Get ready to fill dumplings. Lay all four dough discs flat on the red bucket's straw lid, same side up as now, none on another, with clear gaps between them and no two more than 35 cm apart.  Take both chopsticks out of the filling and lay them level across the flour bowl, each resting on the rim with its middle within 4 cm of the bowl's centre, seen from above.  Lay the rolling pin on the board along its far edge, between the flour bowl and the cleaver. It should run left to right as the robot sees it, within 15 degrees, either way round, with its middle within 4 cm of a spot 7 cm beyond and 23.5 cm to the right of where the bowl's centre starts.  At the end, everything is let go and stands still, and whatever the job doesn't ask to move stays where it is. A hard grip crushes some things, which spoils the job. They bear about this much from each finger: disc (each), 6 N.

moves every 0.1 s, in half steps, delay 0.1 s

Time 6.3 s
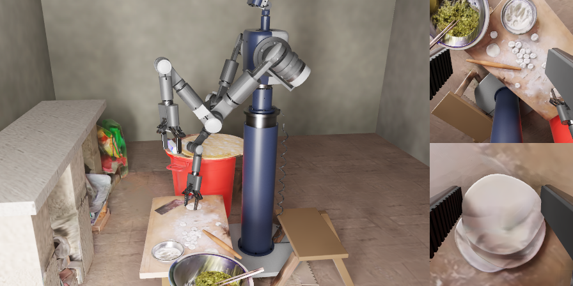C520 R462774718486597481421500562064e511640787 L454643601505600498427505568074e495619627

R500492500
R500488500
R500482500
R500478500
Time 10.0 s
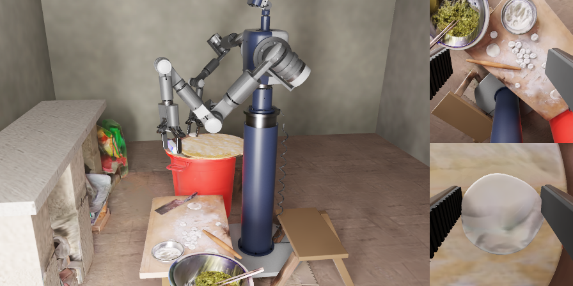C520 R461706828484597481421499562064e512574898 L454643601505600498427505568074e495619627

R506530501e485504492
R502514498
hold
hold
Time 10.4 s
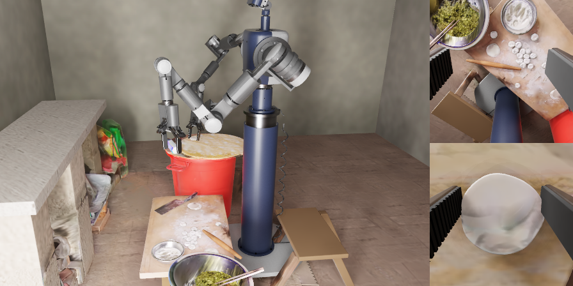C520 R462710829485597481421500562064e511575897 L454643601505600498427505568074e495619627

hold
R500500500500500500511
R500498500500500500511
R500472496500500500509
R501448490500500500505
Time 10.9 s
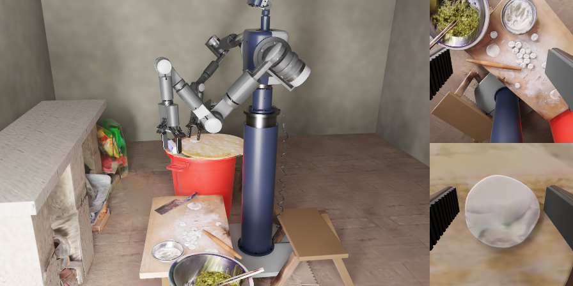C520 R463708829486597481421500562072e510575896 L454643601505600498427505568074e495619627

R495448447500512502500
R494456407500526502500
R497474373498526502500
R498492361498526502500
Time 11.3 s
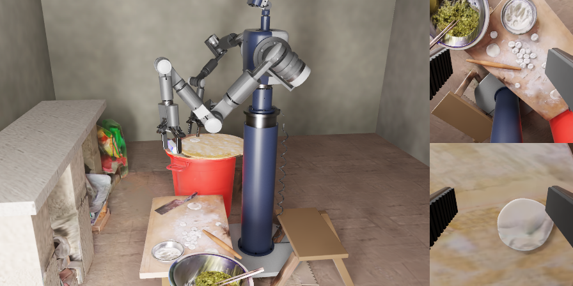C520 R462700813482597485435500576072e501577890 L454643601505600498427505568074e495619627

R499498353498524502500
R495496355500522502500
R497496353500524502500
R505498352498526500500e427572368
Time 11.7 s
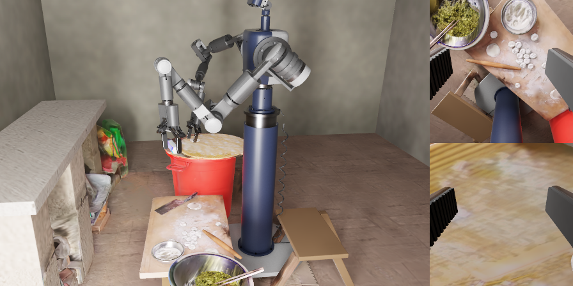C520 R461700785478597490454499589072e479585868 L454643601505600498427505568074e495619627

R507500352496526500500e440568361
R505500352496526502500
R509506354498528500500
R509508350498530498500
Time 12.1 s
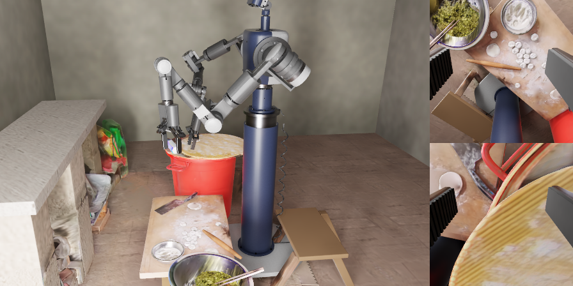C520 R461700757476597495476499597072e470600840 L454643601505600498427505568074e495619627

R508528360498534498500
R508548366498538500500
R511576389498524500500e549576380
R515598409498510498500e560572408
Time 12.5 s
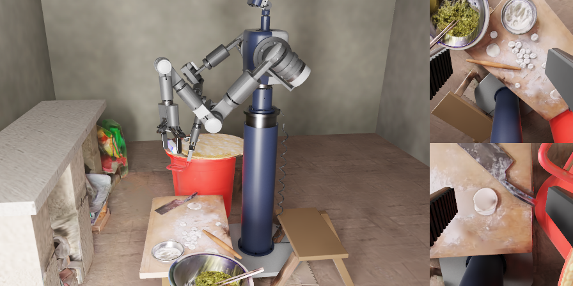C520 R460710731474597500501501600072e473613812 L454643601505600498427505568074e495619627

R514618445500506496500
R513628469
R509630491
R512630501e566552469
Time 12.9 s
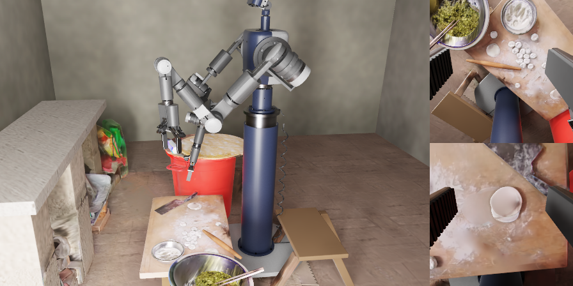C520 R460736723475597500504501600072e485625798 L454643601505600498427505568074e495619627

R511630507e570548463
R515630510
R513604507
R512578505
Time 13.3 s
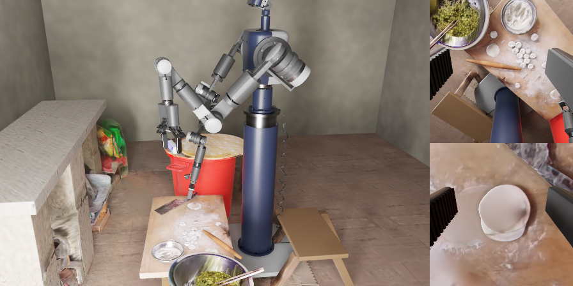C520 R461762725475597501503500600072e496632790 L454643601505600498427505568074e495619627

R508540497
R506510499
hold
Re506506505
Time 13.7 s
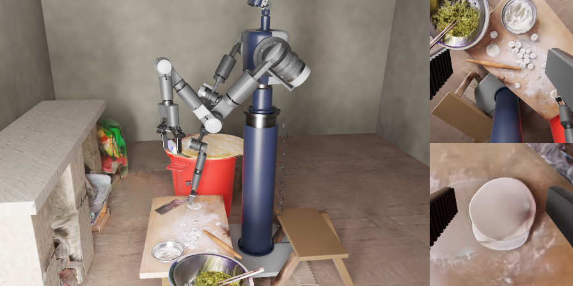C520 R462768725476597501504500600072e500632784 L454643601505600498427505568074e495619627

Re505506507
R504502500
hold
hold
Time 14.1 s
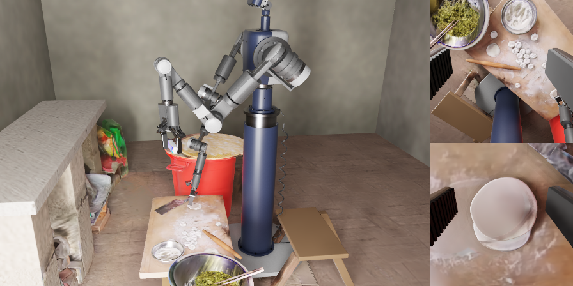C520 R462768725476597501504500600072e500632784 L454643601505600498427505568074e495619627

hold
R504510502
R510520503
R510526501
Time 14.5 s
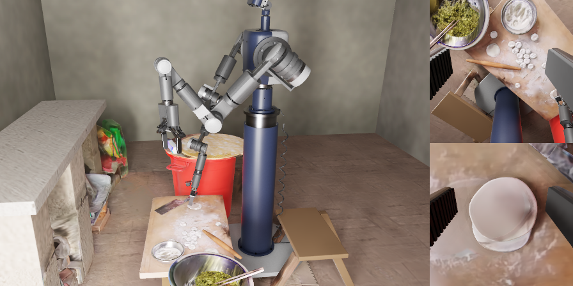C520 R463770725476597501504500600072e501632782 L454643601505600498427505568074e495619627

R506528499
R504516498
R504504500e508504499
Re505506507
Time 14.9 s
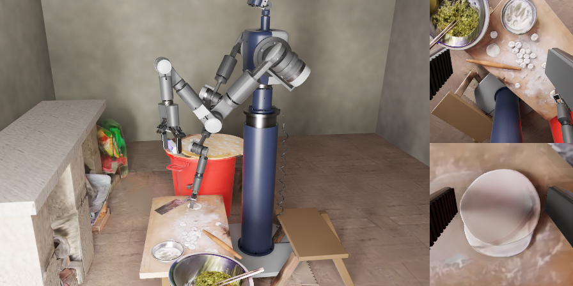C520 R463773725476597501503500600072e503632778 L454643601505600498427505568074e495619627

hold
hold
hold
hold
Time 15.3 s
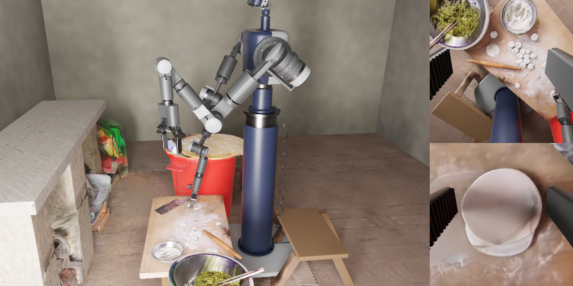C520 R463773725476597501504500600072e504632778 L454643601505600498427505568074e495619627

R500502500
R500504500
R500506500
R500508500
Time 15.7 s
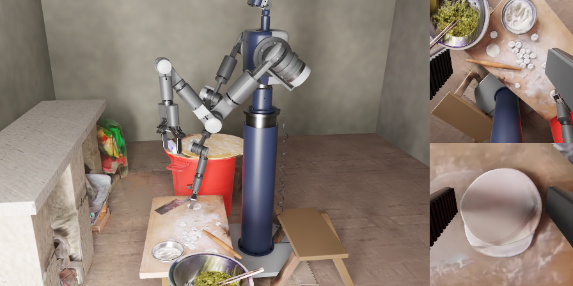C520 R463774725476597501503500600072e504632777 L454643601505600498427505568074e495619627

R500504498500500500496
Re506504501
Re506506505
R504502498
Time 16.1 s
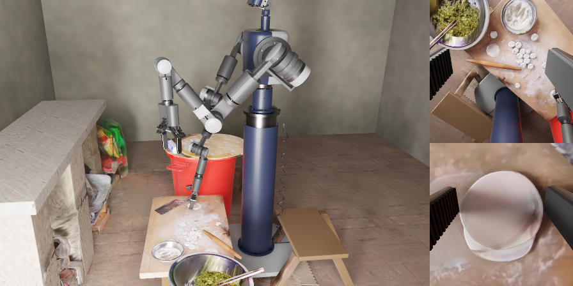C520 R463775725476597501503500600069e505632776 L454643601505600498427505568074e495619627

hold
hold
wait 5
R500502500
hold
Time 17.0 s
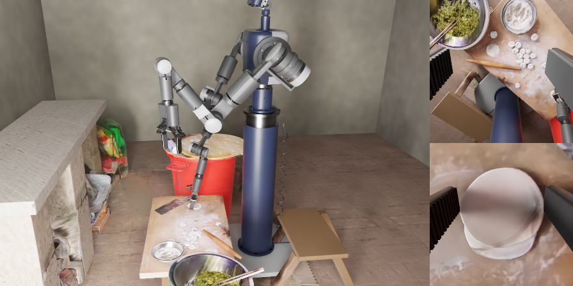C520 R463775725476597501503500600069e505632775 L454643601505600498427505568074e495619627

hold
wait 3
R500502500500500500495
R500502500500500500495
hold
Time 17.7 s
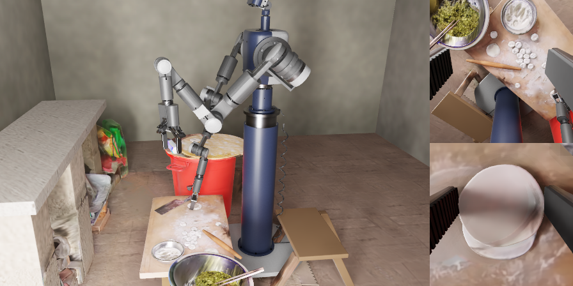C520 R464775725476597501503500600067e505631775 L454643601505600498427505568074e495619627

hold
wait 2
R502498500
R500496500
R498492502
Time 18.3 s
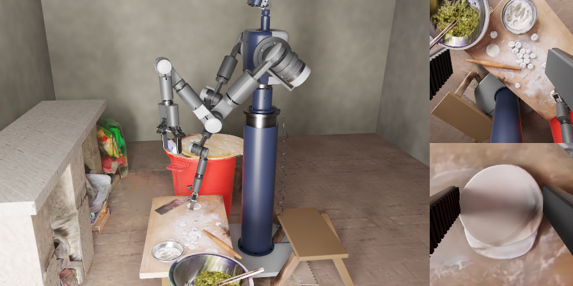C520 R463774725476597501503500600066e505632776 L454643601505600498427505568074e495619627

R500490502e505516531
R500486502
R502482502
R498490504
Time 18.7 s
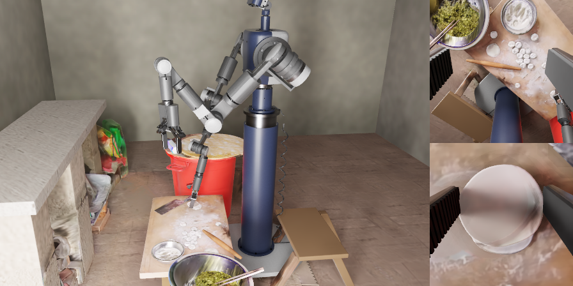C520 R463771725476597501503500600066e506634781 L454643601505600498427505568074e495619627

hold
hold
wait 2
R500474500
R500448498
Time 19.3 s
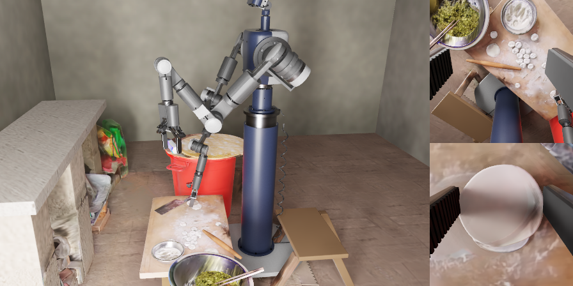C520 R463768725476597502504499600066e505636786 L454643601505600498427505568074e495619627

R498416502
R496392502
R492380503
R492374501e481498552
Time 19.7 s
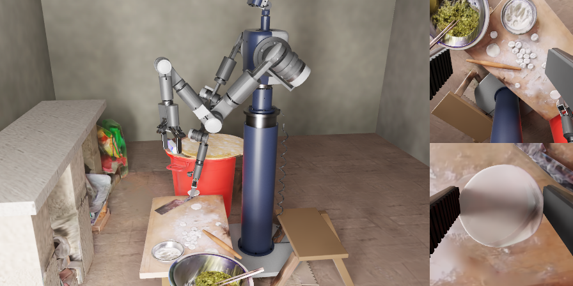C520 R465747725477597502504499600066e501637798 L454643601505600498427505568074e495619627

R492372501e482496540
R495374506
R492378523
R490380541
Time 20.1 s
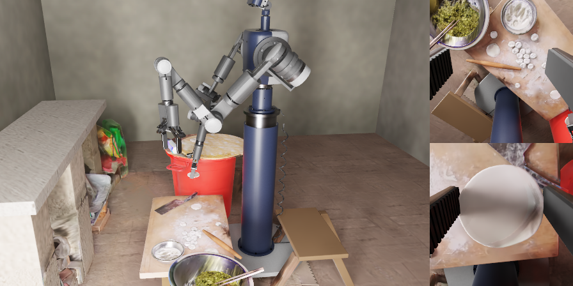C520 R465721727477597502503499600066e495634808 L454643601505600498427505568074e495619627

R491398569
R489416591
R488444613
R489464626
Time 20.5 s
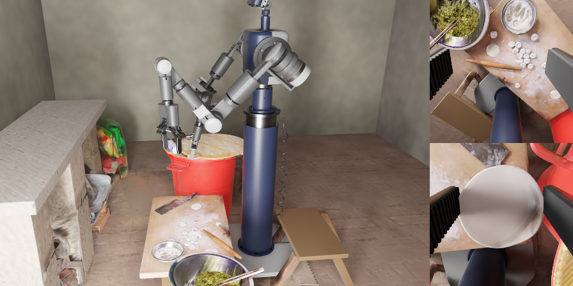C520 R464702745477597500503500600066e489628825 L454643601505600498427505568074e495619627

R492484634
R492496638
R494502640
R481496649506500505500e401280606
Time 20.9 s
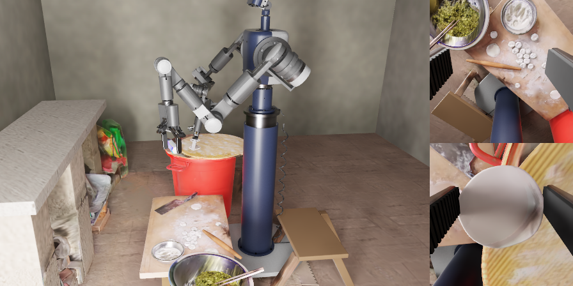C520 R465701770478598499504502600066e483611850 L454643601505600498427505568074e495619627

R474492650505498507500e426284577
R473490646506498505500
R481502629
R487516605e530444561
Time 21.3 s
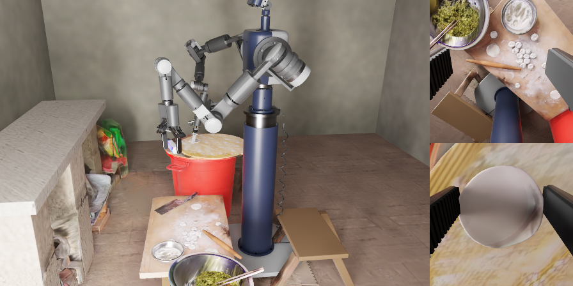C520 R462700797476597500503501600066e473579865 L454643601505600498427505568074e495619627

R495536566e521484530
R496550536
R501542512
R504530504
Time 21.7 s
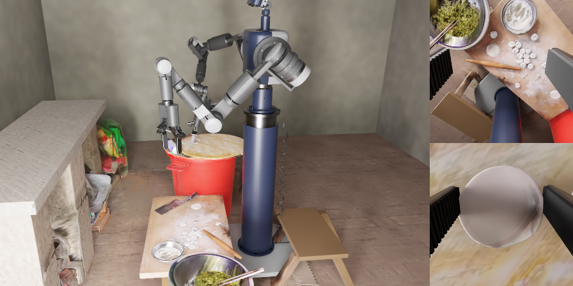C520 R462709807476597501504500600066e477576871 L454643601505600498427505568074e495619627

R502514500
R502504498
hold
hold
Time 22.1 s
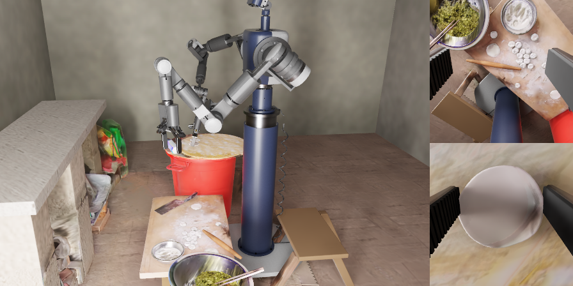C520 R462710807476597501503500600066e477578871 L454643601505600498427505568074e495619627

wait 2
R498500500500500500509
R500498500500500500508
R500474496500500500507
R501450492
R499446452500492500500
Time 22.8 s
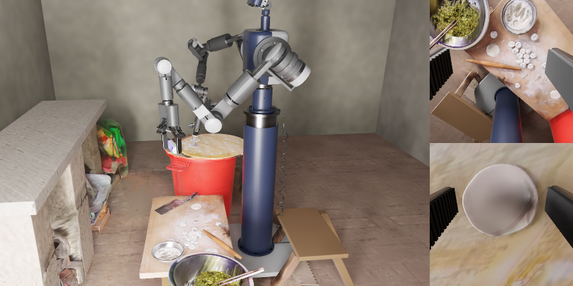C520 R463706806476597501504500600072e475577868 L454643601505600498427505568074e495619627

R499452411500484498500
R502474380499480494500
R504494368499480494500
R506500364500480496500
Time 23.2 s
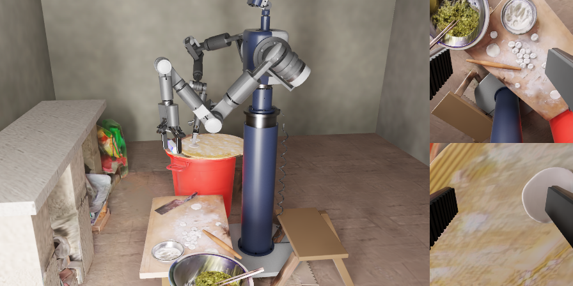C520 R463700785480598499492500600072e467577855 L454643601505600498427505568074e495619627

R510500362501478494500
R510502362501478492500
R508502364501480494500
R510508364499478494500e493542393
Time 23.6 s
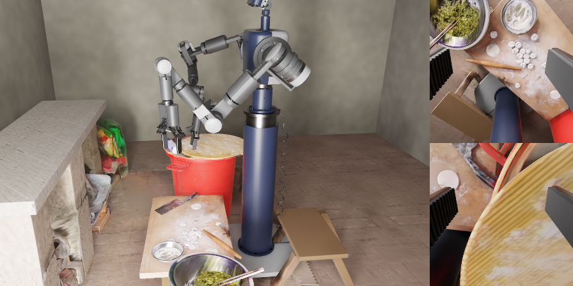C520 R465700757485599497476499597072e460584831 L454643601505600498427505568074e495619627

R512516367499476492500e505550396
R515542377501478492500
R512560385501476492500
R513586409501486494500
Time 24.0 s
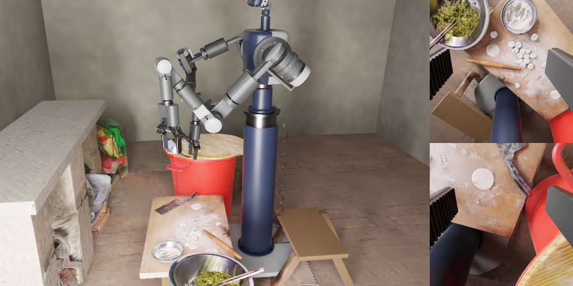C520 R466708732491599496458500591072e462595811 L454643601505600498427505568074e495619627

R509608433e551590431
R514620459e561598454
R518626480
R514630497
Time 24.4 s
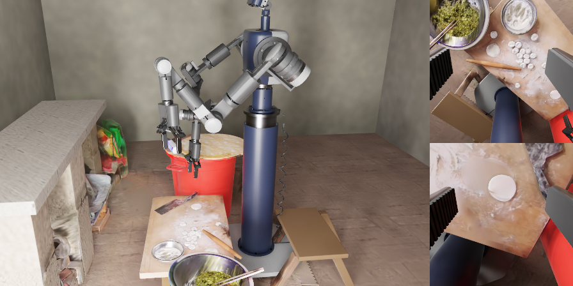C520 R466733721491600496457500590072e473611798 L454643601505600498427505568074e495619627

R510630505
R509628507e578572464
R511624507e586568451
R520602504
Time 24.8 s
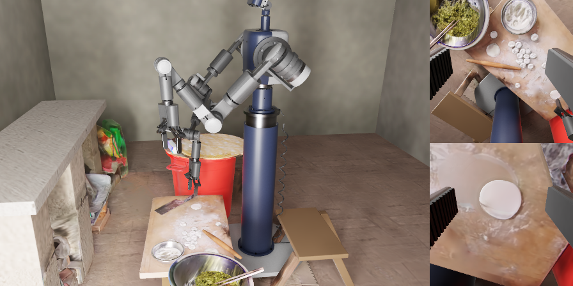C520 R465760723491599496456500590072e486623789 L454643601505600498427505568074e495619627

R514578503
R510540499
R510508497
R502498496
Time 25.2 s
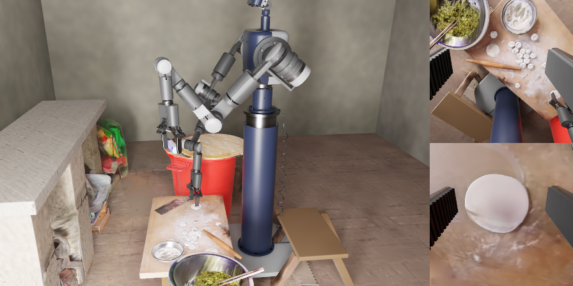C520 R467770724492600497457500590072e495627781 L454643601505600498427505568074e495619627

hold
hold
hold
R502516498
R506534499500502500500
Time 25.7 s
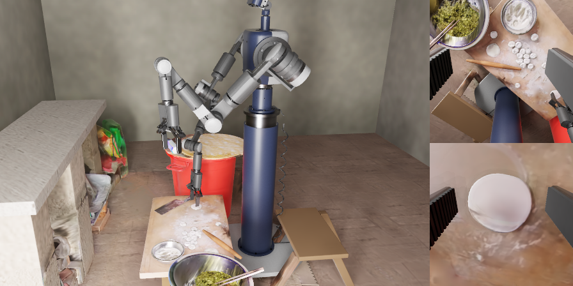C520 R467771723491600496457500590072e496627779 L454643601505600498427505568074e495619627

R510522497
R511504495
hold
hold
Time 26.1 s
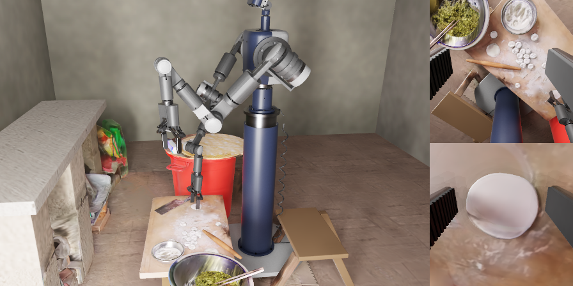C520 R468774723492600496458500591072e499627774 L454643601505600498427505568074e495619627

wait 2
R500502500
R500504502
R500506502
R500508500
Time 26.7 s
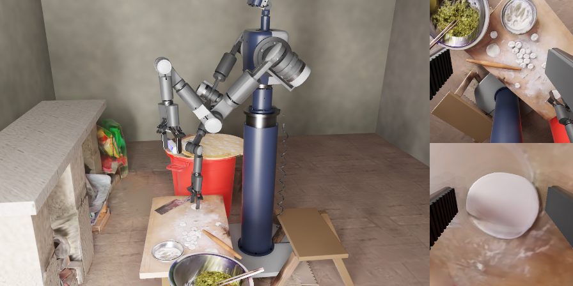C520 R468775723492600496458500591072e499626773 L454643601505600498427505568074e495619627

R502504498500502500492
R504502498500502498492
R500500500500500500493
hold
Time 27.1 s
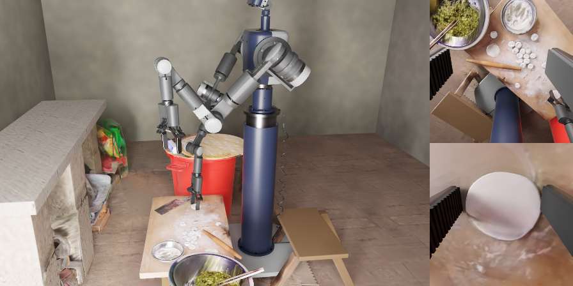C520 R468775723492600496459500591064e500626771 L454643601505600498427505568074e495619627

hold
hold
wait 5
R500502502
hold
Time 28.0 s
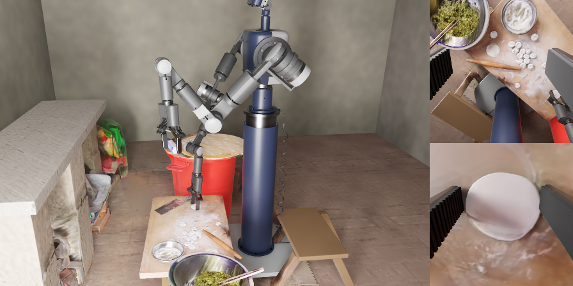C520 R468775723492600496458500591064e500626771 L454643601505600498427505568074e495619627

hold
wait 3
R500500502500500500495
R500500502500500500495
R498500500500500500495
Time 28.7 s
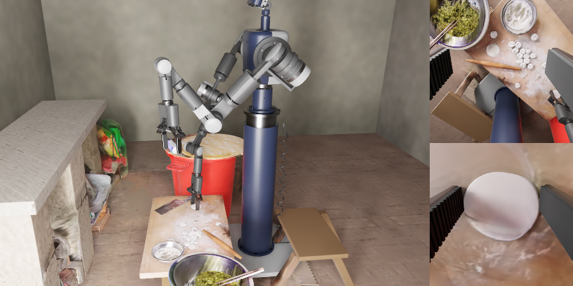C520 R468775723492600496458500591062e500626771 L454643601505600498427505568074e495619627

hold
hold
hold
R500502502500500500507
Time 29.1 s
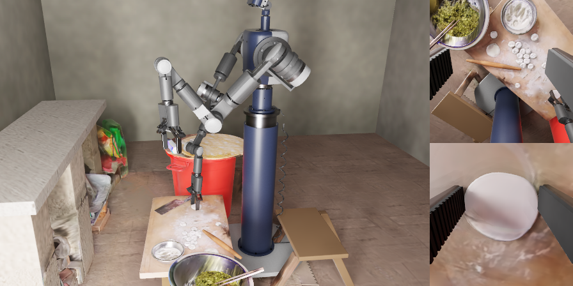C520 R468775723492600496458500591061e501626770 L454643601505600498427505568074e495619627

hold
hold
hold
hold
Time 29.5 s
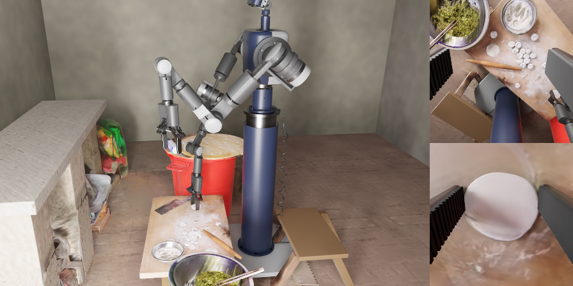C520 R468775723492600496457500591061e500626772 L454643601505600498427505568074e495619627

R502490502
R504480504
R497490510
R495500514e495502514
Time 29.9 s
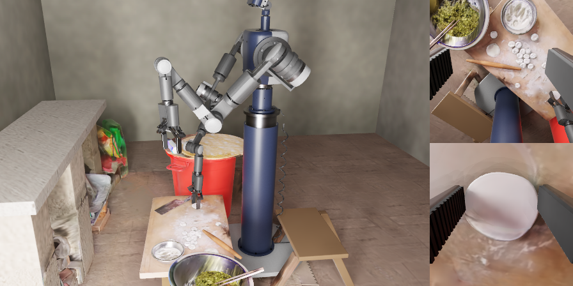C520 R470773724493600496459500591061e498628778 L454643601505600498427505568074e495619627

hold
R500498502
R500494500
R498492502
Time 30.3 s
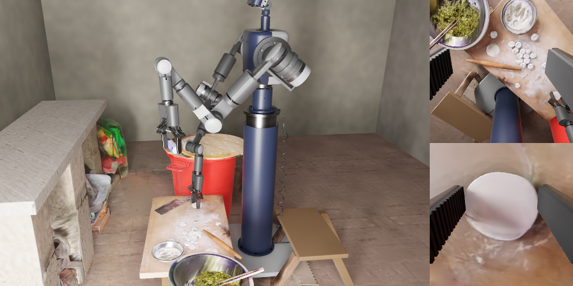C520 R469773724492600496458500591061e497629780 L454643601505600498427505568074e495619627

R500490502
R500488500
R498494502
Re505508509
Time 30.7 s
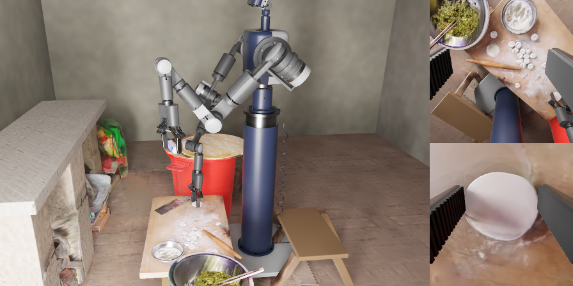C520 R469771724492600496458500591061e496629782 L454643601505600498427505568074e495619627

Re507508507
R506500499
R504500502
hold
